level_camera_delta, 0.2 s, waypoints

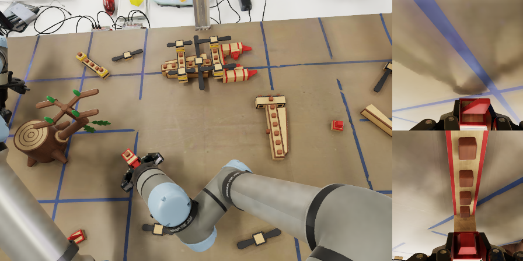R -231 719 220, -49 71 51, -72 -1 -69, 33. L -767 757 378, -33 71 -63, 88 -1 -47, 31. Camera 786, -6 91 41, 100 7 0

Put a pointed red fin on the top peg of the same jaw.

R505495496500500500509 L526445473508500491469
